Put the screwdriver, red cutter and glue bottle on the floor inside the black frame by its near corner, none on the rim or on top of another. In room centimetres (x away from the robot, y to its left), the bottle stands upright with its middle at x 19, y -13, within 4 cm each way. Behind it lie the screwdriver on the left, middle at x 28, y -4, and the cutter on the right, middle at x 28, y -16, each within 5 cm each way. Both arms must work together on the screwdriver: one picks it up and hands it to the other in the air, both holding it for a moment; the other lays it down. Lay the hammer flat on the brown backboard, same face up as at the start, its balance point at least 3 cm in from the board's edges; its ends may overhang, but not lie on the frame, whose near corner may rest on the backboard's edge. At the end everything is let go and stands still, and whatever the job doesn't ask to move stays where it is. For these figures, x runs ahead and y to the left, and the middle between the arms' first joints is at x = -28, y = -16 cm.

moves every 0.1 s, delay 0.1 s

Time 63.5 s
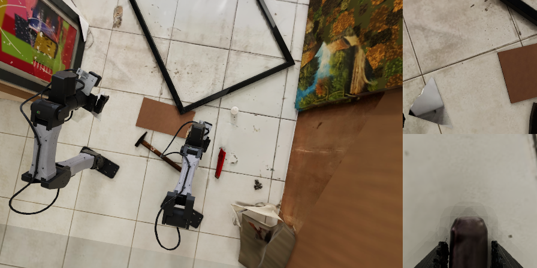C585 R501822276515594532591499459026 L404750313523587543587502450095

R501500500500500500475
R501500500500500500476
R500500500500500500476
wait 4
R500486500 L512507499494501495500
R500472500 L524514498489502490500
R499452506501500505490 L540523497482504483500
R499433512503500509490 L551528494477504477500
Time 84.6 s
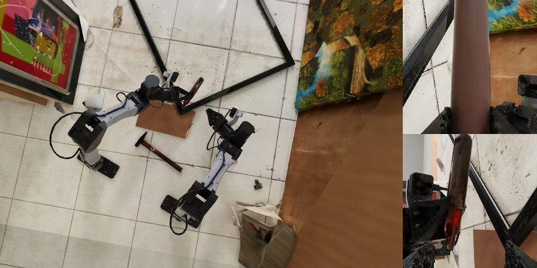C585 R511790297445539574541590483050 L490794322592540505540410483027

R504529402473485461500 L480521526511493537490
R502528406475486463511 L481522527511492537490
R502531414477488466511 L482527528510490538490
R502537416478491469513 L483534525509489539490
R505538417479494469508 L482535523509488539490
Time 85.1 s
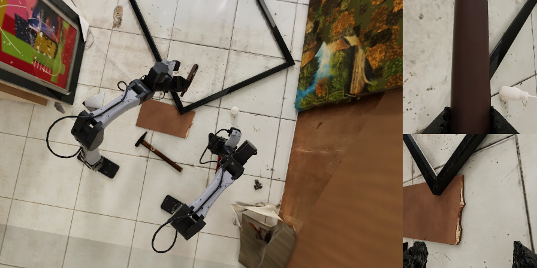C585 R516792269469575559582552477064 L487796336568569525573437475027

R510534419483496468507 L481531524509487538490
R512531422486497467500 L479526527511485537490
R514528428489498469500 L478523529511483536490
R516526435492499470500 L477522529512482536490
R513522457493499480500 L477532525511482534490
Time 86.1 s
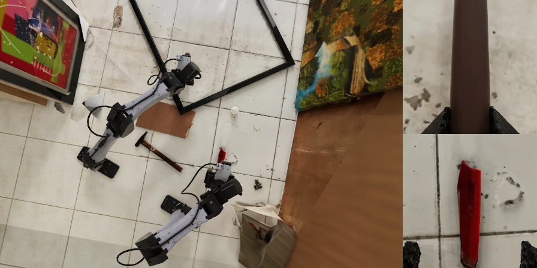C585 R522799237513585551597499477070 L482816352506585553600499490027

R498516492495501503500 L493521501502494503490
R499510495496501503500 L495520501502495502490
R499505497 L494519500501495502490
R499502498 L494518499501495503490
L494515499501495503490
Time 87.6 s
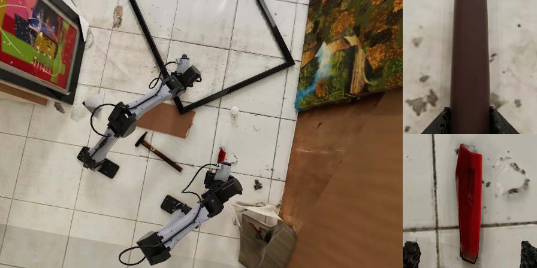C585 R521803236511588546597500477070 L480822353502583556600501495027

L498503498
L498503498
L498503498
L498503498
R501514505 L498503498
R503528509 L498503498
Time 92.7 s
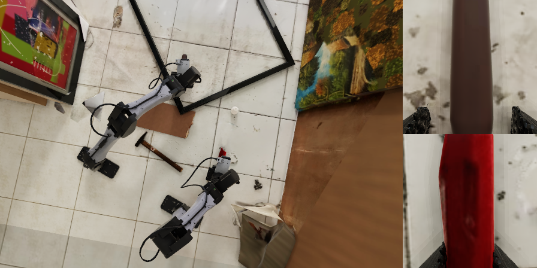C585 R523824242511588546597501474028 L480823352502584554600501494059

hold
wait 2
R500484500 L501486501
R500469500 L501472501502499498500
R498451510 L501454500503500497500
R494441517 L498443498503500497500
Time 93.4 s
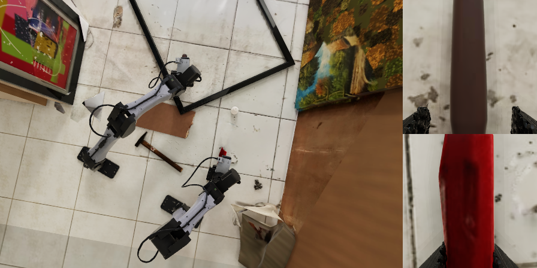C585 R524816243512588547597500474028 L481816353503583556600500495059

R484455536 L486441492500502499500
R478473549497500502490 L474446485497504501500
R476490559496502503490 L454467472492508505500
R482499562495504503490 L439490464487510507500
R487499565497507501490 L430510459484513508500
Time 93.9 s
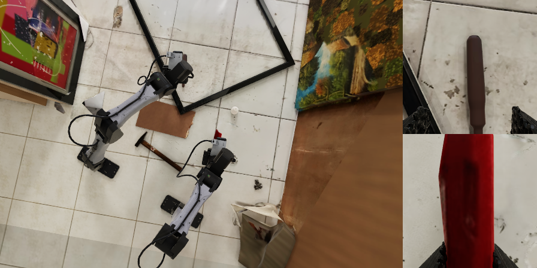C585 R515802266507588548599501483028 L470790347507581558599498490059

R490497569499507499490 L434515460484514506500
R490498572500506498490 L440514460486516503500
R491499573500506498490 L446508461488517500500
R490502573500505498490 L447505461489517499500
R489504572499505498490 L447504462489518499500
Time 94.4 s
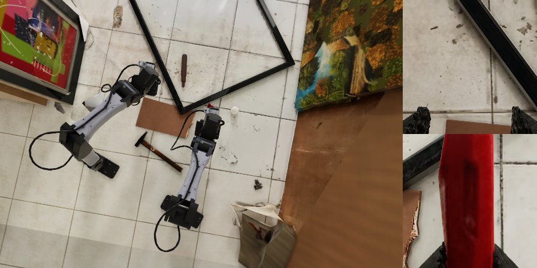C585 R508801298506588548599502483028 L440789332507589545597504476059

R488508570499504498490 L448507461489518500500
R487512569498503498490 L447510459488518501500
R487517567497503498490 L453514459487517502500
R487521566497503498490 L459514460486516502500
R489533554496503498490 L478517470487513501500
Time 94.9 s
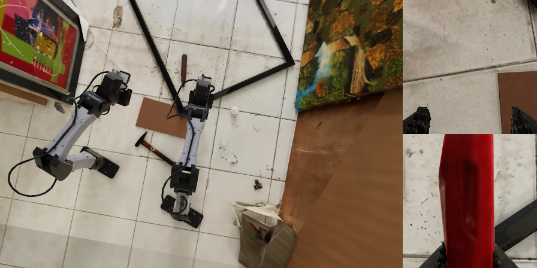C585 R501803331506586550599502484028 L416784321511591540593505463059

R491544541495503498490 L493519478488510500500
R496550519494503498490 L503521484489508499500
R501550505494503498490 L504521487490505499500
R504539498496503498490 L503521488491503499500
R505531500499503497490 L503521489491502499500
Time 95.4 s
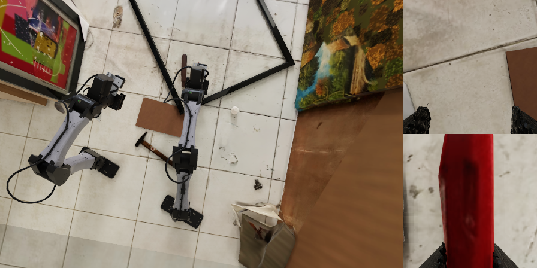C585 R498816341505589546599503484028 L413785318513592536590505456059

R505527503500503497490 L503517492492502499500
R505524504501503497490 L503511496495501499500
R505519505502502497490 L502508499496500499500
R504519503501502497490 L500505499
R504516503500502497490 L500503500
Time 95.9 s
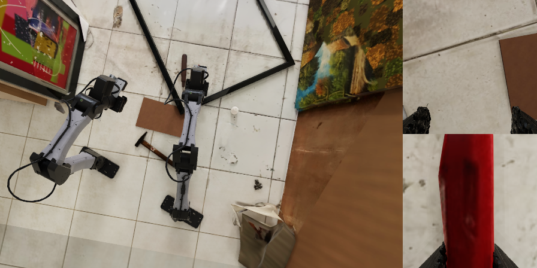C585 R498820341506589546599502483028 L414789316515594530589500455059

R504513503501502497490
R504513504501502497490
R504513503501502497490
R503512502500502497490
R502511501
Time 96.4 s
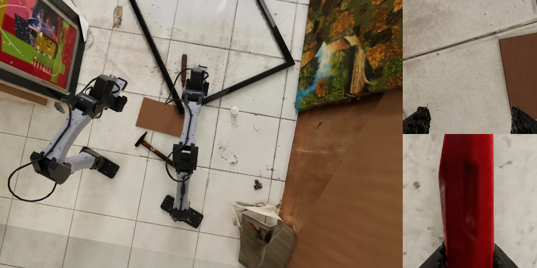C585 R499822341508588546598500482028 L414789316515594529589500455059

R500508501
R500503500
hold
R500498500
hold
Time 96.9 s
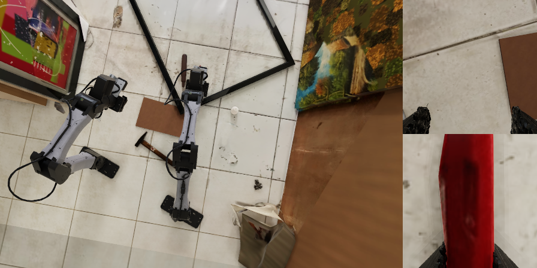C585 R499824342509588546598499481028 L414789316515594529589500455059

R500498499
R500498499
hold
R500498500
R500498499
R500498499
R500498499
R500498499
R500498499
R500498499
R500498499
R500498499
R500498499500499501535
R500498499500500501535
R500498500500499501528
R499497500
R500496500
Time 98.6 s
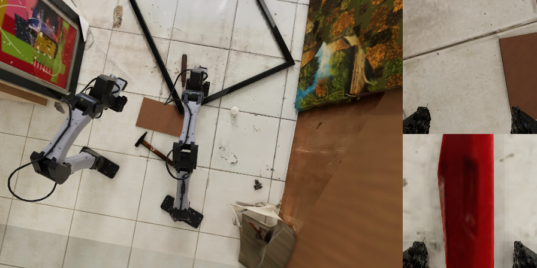C585 R499825341509588546598499481061 L414789316515594529589500455059

R500497500
R500497500
R499481501503500500500
R499466501505500499500
R499445501509500499500
R501428501511500499500
R501420501512500498500
R501422501512500498500
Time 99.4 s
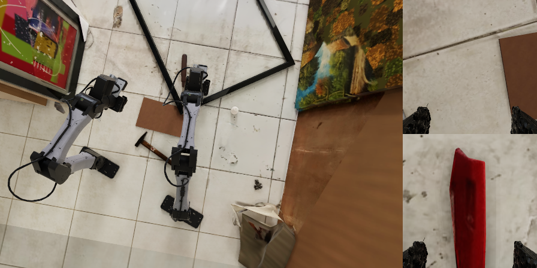C585 R499808342510584554598500481061 L414789316515594529589500455059

R511434491507502499500
R523443481502504500500
R540467464494508501500
R555487452487511503500
R560504443482512504507
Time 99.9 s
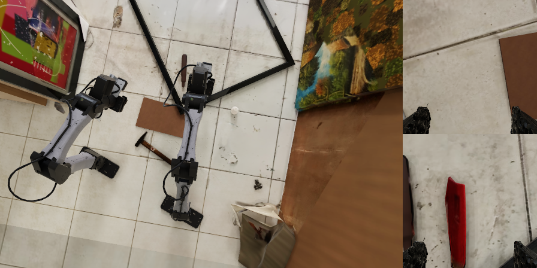C585 R509791335514583554597501474061 L414789316515594529589500455059

R558515440478511506507
R552516441480510507512
R548516444482508507509
R541522449484507506505
R536522454487506506500
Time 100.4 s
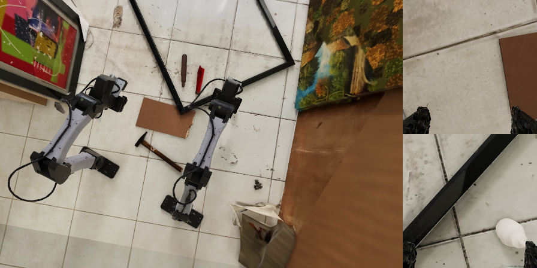C585 R534795313516593533590500456076 L414789316515594529589500455059

R519518471491502504500
R504514483493499503500
R494506494496497502500
R492504497497497502500
R492504497497497502500
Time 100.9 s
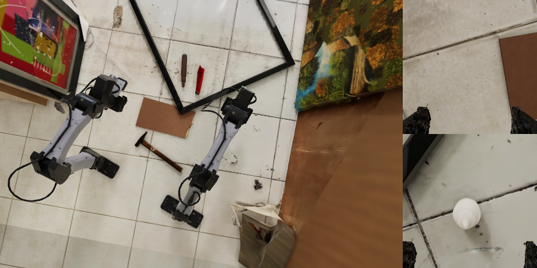C585 R541798306515595527588500452076 L414789316515594529589500455059

R492504497497497502500
R493504498498497501500
R495503499
R498502499
hold
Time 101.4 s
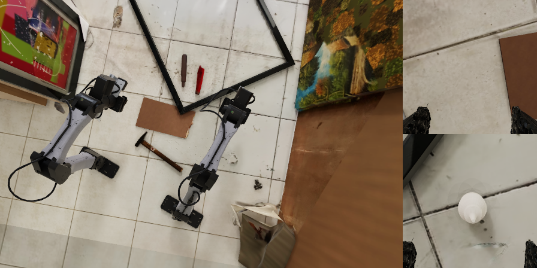C585 R539799305513596525589500455076 L414789316515594529589500455059

hold
hold
R503514502
R505529505
R508542510501501500500
R513546518503501498500
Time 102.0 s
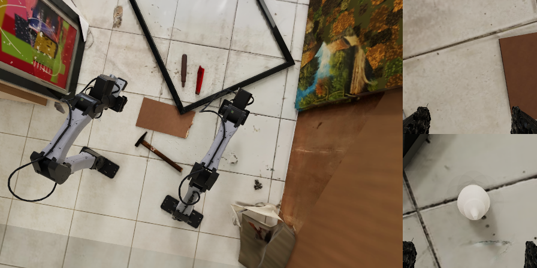C585 R538806303510597521589500455076 L414789316515594529589500455059

R514543521505501498500
R514545519504501498500
R511540514
R511532512
R510523511
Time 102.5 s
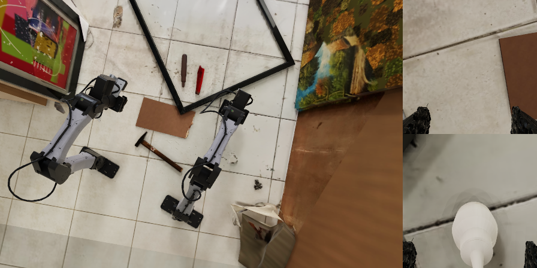C585 R540816306512596524589500455076 L414789316515594529589500455059

R509519509
R507519506
R507519505
R506520504
R506519504
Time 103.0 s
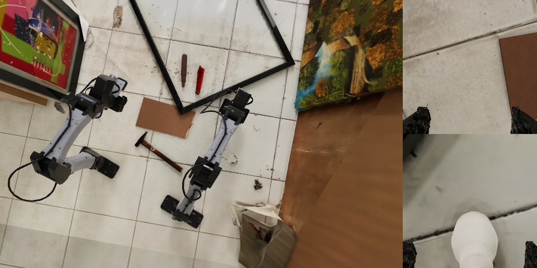C585 R541816308513596526589500455076 L414789316515594529589500455059

R505517503499501500460
R503511502499501500460
R503503502500501500460
R502497502501501500463
R502495502501501499467
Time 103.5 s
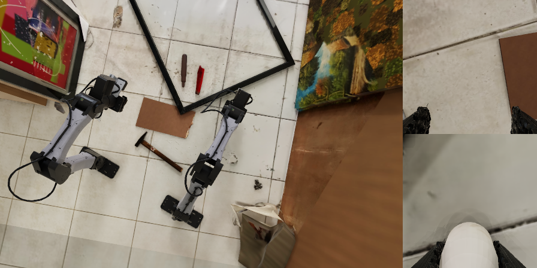C585 R541822308512596524589500455034 L414789316515595529589500455059

R502496502501501499467
R502496502501501499467
R502496502
R502496502
R502496502
R502496502
R501497501
R501498500
hold
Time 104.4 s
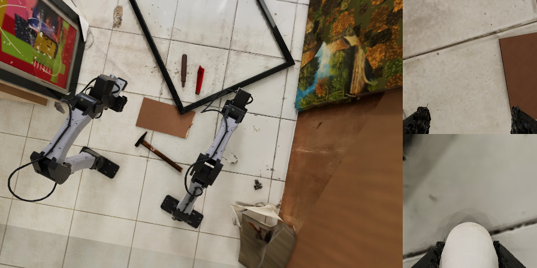C585 R541821309512596525589500455034 L414789316515595529589500455059

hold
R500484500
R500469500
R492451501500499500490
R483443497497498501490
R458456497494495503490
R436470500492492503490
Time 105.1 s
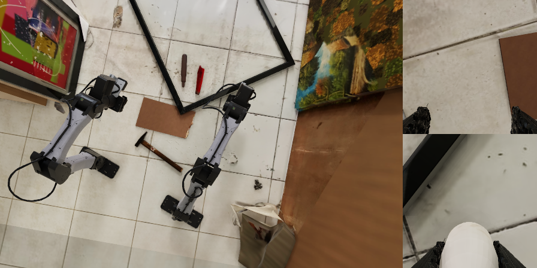C585 R542800315516593534589501455034 L414789316515595529589500455059

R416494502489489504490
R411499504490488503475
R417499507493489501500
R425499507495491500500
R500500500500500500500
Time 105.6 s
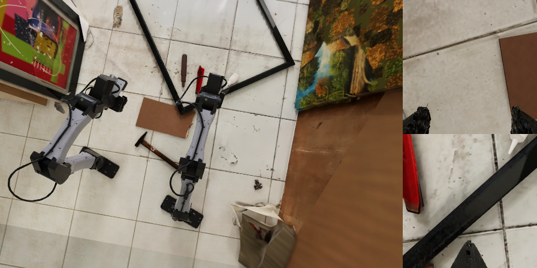C585 R507798322507595530596502472000 L414789316515595529589500455059

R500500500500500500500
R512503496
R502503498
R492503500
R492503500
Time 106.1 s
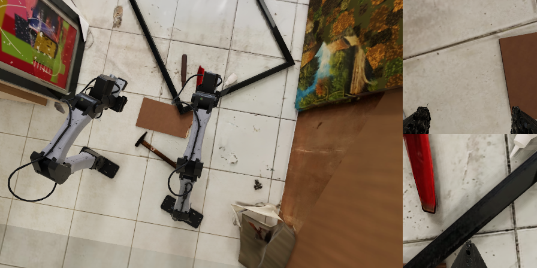C585 R509797322508595531595502470000 L414789316515595529589500455059

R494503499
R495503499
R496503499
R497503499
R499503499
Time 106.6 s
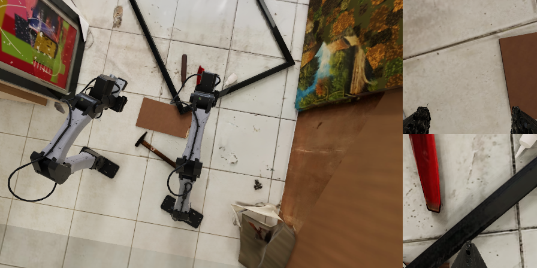C585 R508797322507595531596502471000 L414789316515595529589500455059

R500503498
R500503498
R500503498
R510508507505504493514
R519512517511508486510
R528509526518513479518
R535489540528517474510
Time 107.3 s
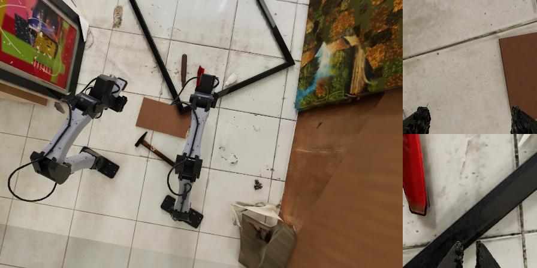C585 R510812321515595527595494468015 L414789316515595529589500455059

R540471548535520470518
R544464551538522469512
R545464549537524470517
R545468546536525471512
R535475533527520479507
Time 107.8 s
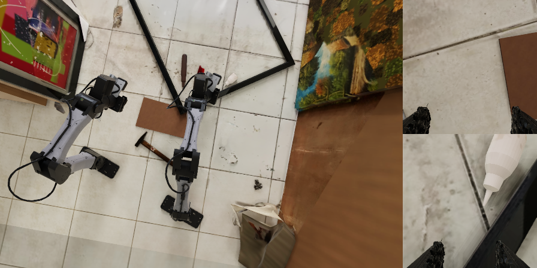C585 R523811337555568548579476444044 L414789316515595529589500455059

R524489518517515487500
R514491508510509493500
R510486506509507496500
R507487505507505497500
R505489504506504498500
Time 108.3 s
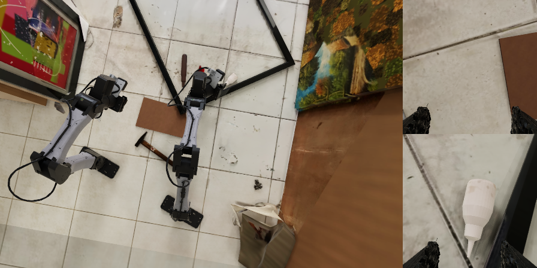C585 R527811340563560549573475437044 L414789316515595529589500455059

R504492503505503499500
R502494503503502499500
R501496502
R500498502
R499498502
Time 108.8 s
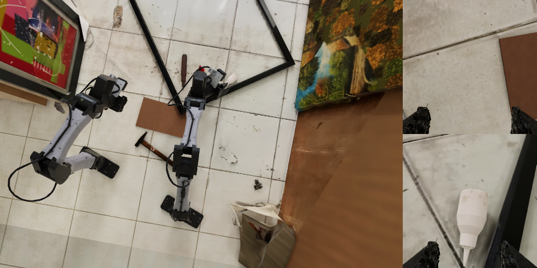C585 R528809340566557549571476433044 L414789316515595529589500455059

R499499502
hold
R500502500
R500503499
R500503499
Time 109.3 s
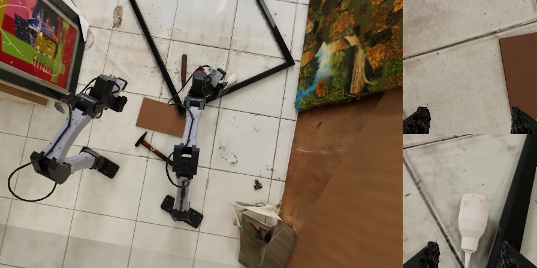C585 R528808341566557550571477433044 L414789316515595529589500455059

R500502499
R500502499
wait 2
R508507505500503500500
R516513510501506499500
R524519514502509498500
R529525511500512498500
R528522506500512498500
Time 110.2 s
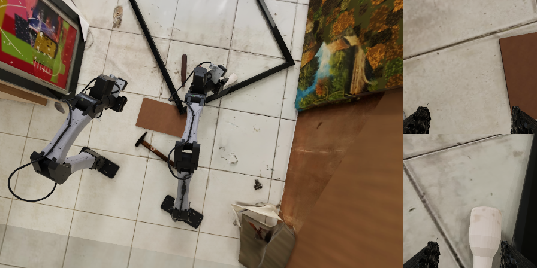C585 R531812348569554549567478429044 L414789316515595529589500455059

R527516501499511498500
R520508494498508499500
R513502493498506499500
R509500492498504500500
R507501493498503500500
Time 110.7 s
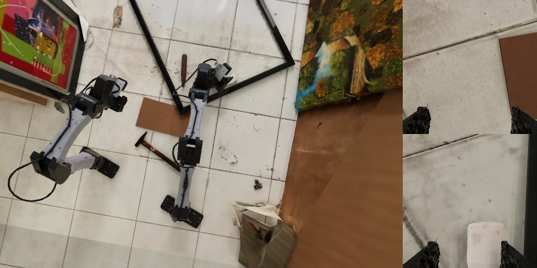C585 R536816350573552544562478424044 L414789316515595529589500455059

R507503493498502500500
R507503493498502500500
R506503493498502500500
R505503494
R503503496
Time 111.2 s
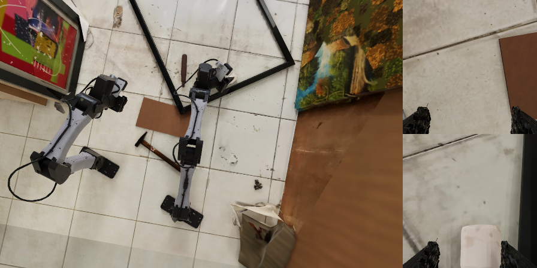C585 R538816349574552543560478423044 L414789316515595529589500455059

R500503497
R499502499
R498501499
R499498501
R499498501
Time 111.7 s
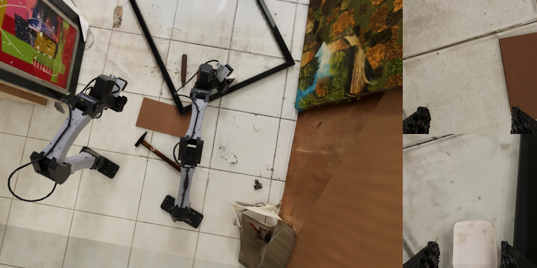C585 R538817348574553541560476424044 L414789316515595529589500455059

R499497501
R499497501
R500497501
R500497501
R500496501
R500496501
R500496501
R500496501
R500497501
R500497501
R500497501
R502499502
R503501502
R505503503
R506505503
R506506504
R506508505
R505509506
R503510507
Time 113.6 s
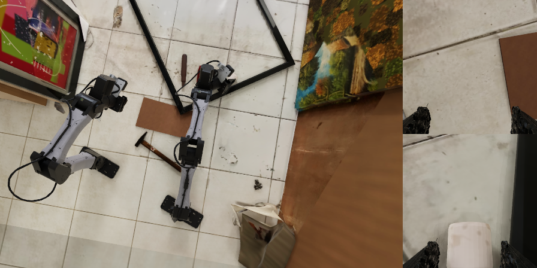C585 R540817348574553541559477423044 L414789316515595529589500455059

R502514506
R502516505
R502516505
R502514505
R502513505
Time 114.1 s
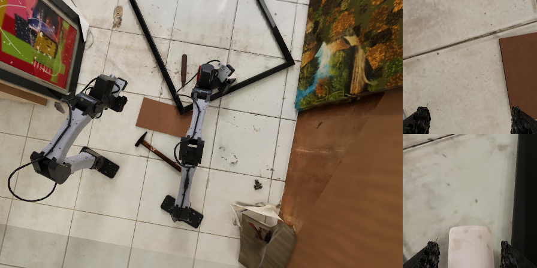C585 R540818348574553541559477423044 L414789316515595529589500455059

R502512505
R502511505
R501510503
R500507502
R500502502
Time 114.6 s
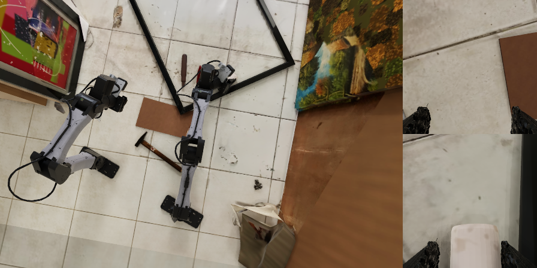C585 R540821349574553541559476423044 L414789316515595529589500455059

R499500503
R499500502
hold
hold
hold
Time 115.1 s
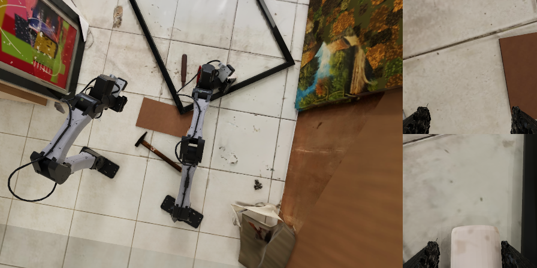C585 R540820350574552542560477423044 L414789316515595529589500455059

hold
R499502500
R499503500
R499505501
R498506501
R499504501
R499502500
R499500500
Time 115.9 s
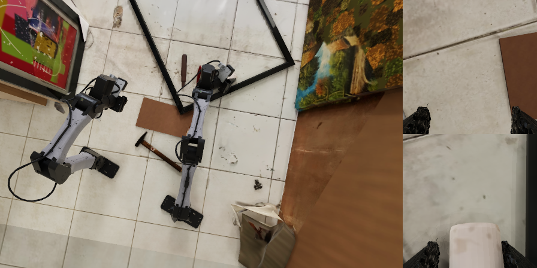C585 R540821350574553542560477423044 L414789316515595529589500455059

R498501500
hold
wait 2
R500501499499501500460
R500501499499501500460
R500501499499501500467
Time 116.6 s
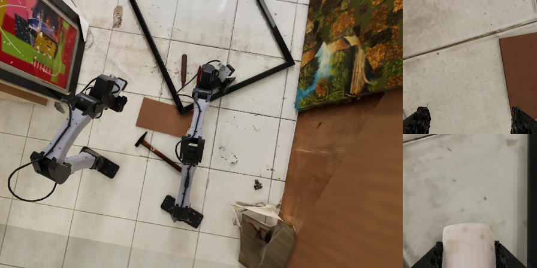C585 R540822350574552543560478423034 L414789316515595529589500455059

R500501497498501500467
R501501497499501500467
R501501497
R501500497
R500500498
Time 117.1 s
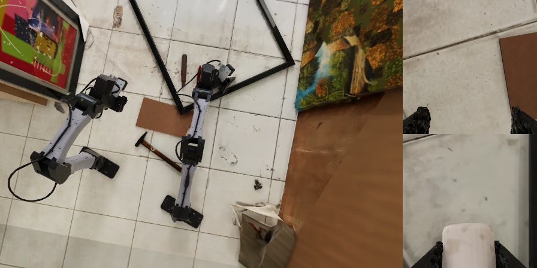C585 R540822350574553542560477423034 L414789316515595529589500455059

R500501498
R500501498
R501500497
R501500497
R501500498
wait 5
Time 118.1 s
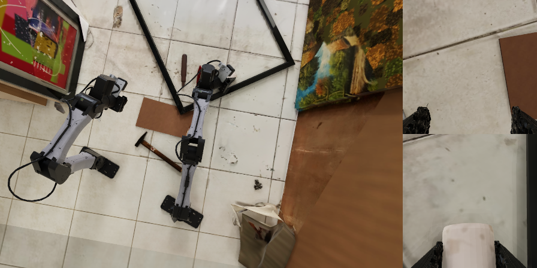C585 R541822350575552542559477423034 L414789316515595529589500455059

R495488497
R491475495
R488458488
R484442484
R485431478503500504490
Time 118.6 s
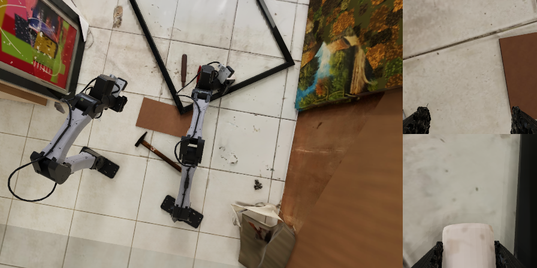C585 R538820344574556538560473424034 L414789316515595529589500455059

R488423476507501509490
R497438478510503517490
R504458481511505524490
R508479481510507529490
R509491478507508532490
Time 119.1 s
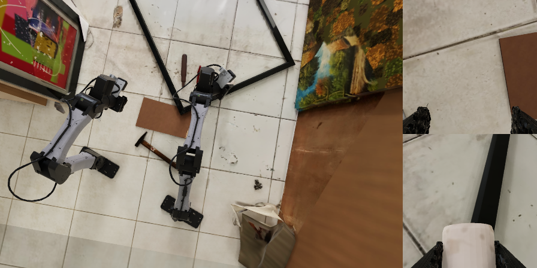C585 R537806334564568536559487420034 L414789316515595529589500455059

R502486479508509533490
R495475483511510532490
R490471484512511531490
R488469483511513531490
R486465484511514530490
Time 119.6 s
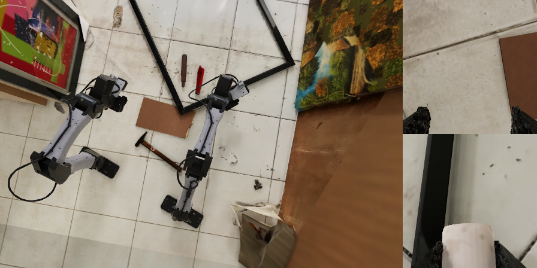C585 R540812321539589526544506411034 L414789316515595529589500455059

R486464484511515530490
R486467481510516530490
R484469480509516529490
R483468481508517529490
R481468482508517528490
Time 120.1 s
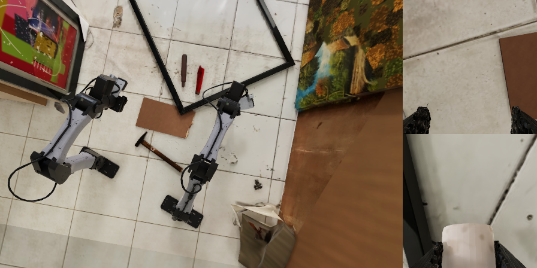C585 R538809311512597523517520404034 L414789316515595529589500455059

R479470482507518529490
R478472482506518529490
R477474481505519529490
R476477481503519529490
R476477482503519529490
